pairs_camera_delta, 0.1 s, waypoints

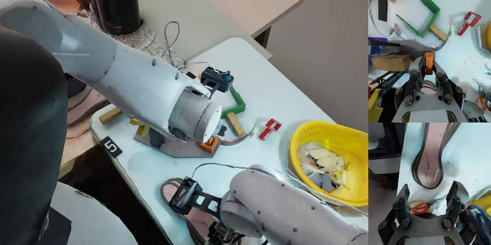R 78 225 878, -16 40 90, 52 -74 42, 93. L 64 10 980, 23 10 97, 89 39 -25, 17. Camera 986, 0 -54 -84

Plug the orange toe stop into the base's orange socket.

R: position x=+0 y=+0 z=-1 rotation rx=-0.2 ry=-0.2 rz=+0.0 grip=+1 | L: position x=+0 y=+2 z=+4 rotation rx=+0.5 ry=+0.3 rz=+0.1 grip=-17
